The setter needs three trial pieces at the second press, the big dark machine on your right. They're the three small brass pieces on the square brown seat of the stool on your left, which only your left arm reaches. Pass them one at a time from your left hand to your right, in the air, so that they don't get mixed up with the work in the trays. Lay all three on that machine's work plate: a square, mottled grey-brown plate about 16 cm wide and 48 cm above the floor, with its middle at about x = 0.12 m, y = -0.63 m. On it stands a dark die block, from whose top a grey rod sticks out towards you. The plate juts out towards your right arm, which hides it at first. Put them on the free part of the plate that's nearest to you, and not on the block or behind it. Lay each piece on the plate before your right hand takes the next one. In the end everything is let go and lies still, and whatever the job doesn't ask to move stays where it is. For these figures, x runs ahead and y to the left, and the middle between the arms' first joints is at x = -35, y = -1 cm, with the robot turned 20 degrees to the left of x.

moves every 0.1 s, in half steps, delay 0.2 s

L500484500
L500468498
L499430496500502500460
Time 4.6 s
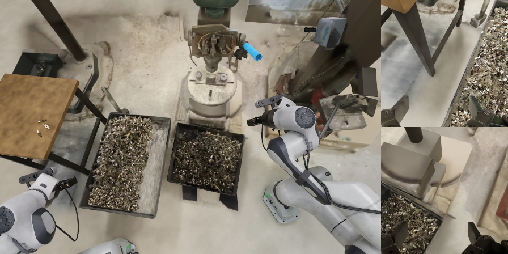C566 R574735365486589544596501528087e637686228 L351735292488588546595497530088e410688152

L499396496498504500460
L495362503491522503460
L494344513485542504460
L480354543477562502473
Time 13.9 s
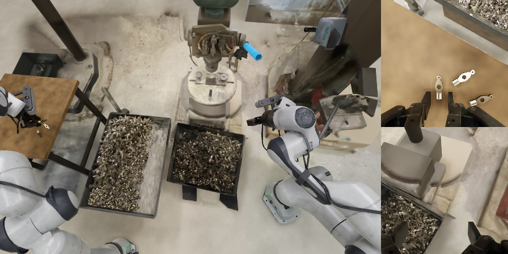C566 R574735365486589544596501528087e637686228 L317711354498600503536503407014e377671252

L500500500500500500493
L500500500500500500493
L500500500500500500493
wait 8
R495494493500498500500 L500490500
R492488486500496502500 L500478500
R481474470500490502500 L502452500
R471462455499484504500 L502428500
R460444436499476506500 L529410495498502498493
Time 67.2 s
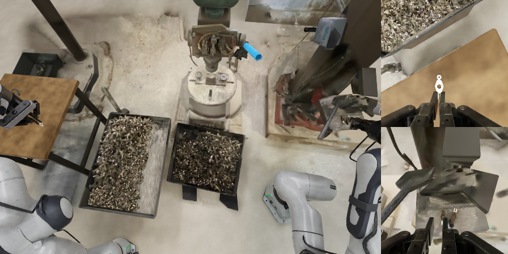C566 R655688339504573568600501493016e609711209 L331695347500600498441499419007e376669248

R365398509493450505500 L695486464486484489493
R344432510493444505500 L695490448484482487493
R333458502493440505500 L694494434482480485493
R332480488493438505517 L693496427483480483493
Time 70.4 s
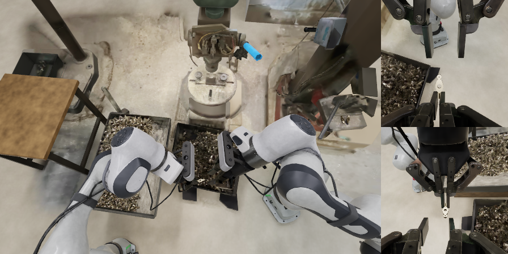C566 R509688283440577481501525597033e644680237 L498700283552583481500477403007e397660196

R506504503 L514480492497498491493
R508502503 L513480494497498491493
R508502503 L513480496497498491493
R508502503 L513478496498498489493
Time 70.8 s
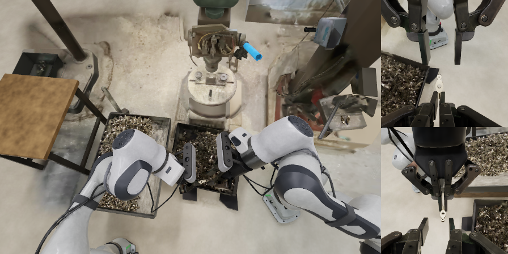C566 R509688283440577481501525597033e644680237 L499700282552583481500477403007e397661196

R508502503 L511478496498498489493
R508502503 L511478496498498489493
R510502502 L511480496497500491493
R512500502 L511478496497500491493
R512498502 L511478496497500491493
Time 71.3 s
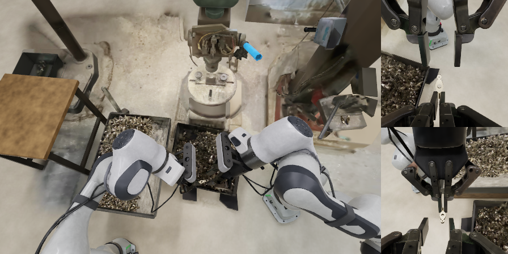C566 R508689284439577481500524597033e644680238 L499700282553583481501477403007e397661196

R510496502 L511478496497500491493
R510496502 L511478496497500491493
R508498501 L511478496497500491493
R508498501 L509480495499500492493
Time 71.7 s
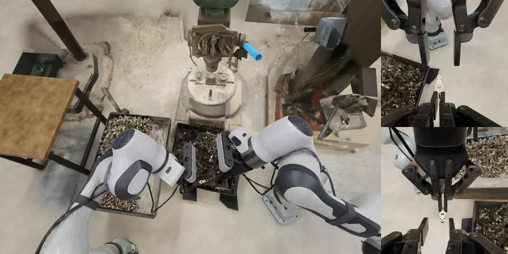C566 R509689284439576480499525597033e645680238 L499700282553583480501477403007e397661196

R508498501 L504484499499500494493
R508498499 L500488500
R508498499 L500492502
R508498499 L500494502
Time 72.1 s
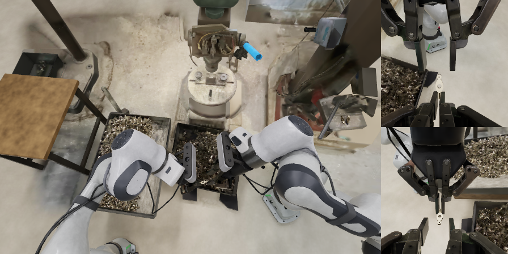C566 R509689284439576480499525597033e645680238 L500698281555581480500476403007e396661195

R508500499 L500494502
R508500499 L500494502
R508500501 L500494502
R508500501 L500494502
R506500501 L500496500
R506500501
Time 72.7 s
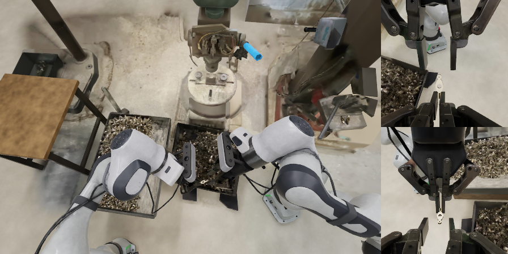C566 R509688284438576480499525597033e646681238 L500698282556581480501476403007e396661195

R506502499
R506502499
R506502501
R506500501
R506500501
R506500501
R506500501
R506500499
R500506498
R496512497
R489520496
R481524495
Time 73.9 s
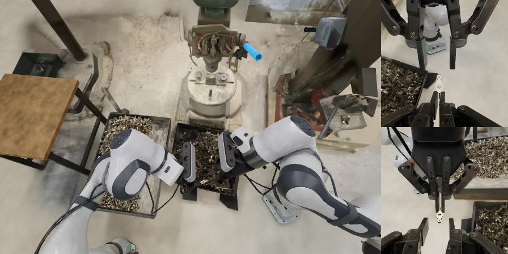C566 R509689284438576480499524597033e646681238 L501697282556580480500476403007e396661195

R481520493
R479520492
R481518493
R479518492
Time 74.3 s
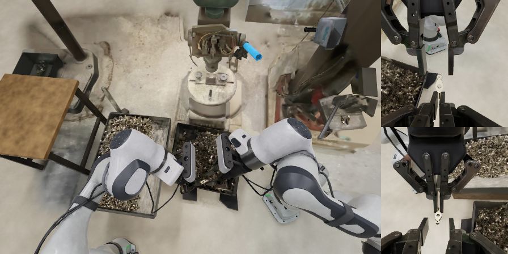C566 R508691283438576481500524597033e646681238 L501697282556580480500476403007e396661195

R483514493
R483514495
R481514495
R483512495
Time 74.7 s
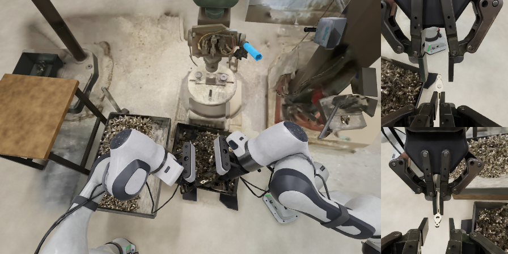C566 R506694283438576481500524597033e646681237 L500697281556580480500476403007e396661195

R483510495
R485508495
R485506495
R487504496
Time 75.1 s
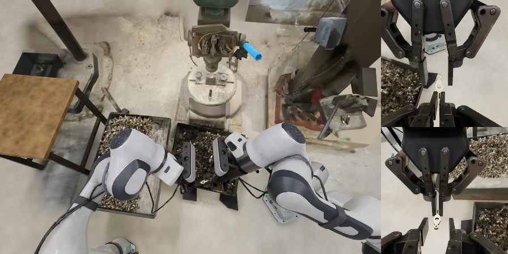C566 R505695283438576481500524597033e645681237 L500698281556580480500476403007e396661195

R489504496
R489502496
R489502496
R489502496
R489502496
R489502496
R490502498
R492502501
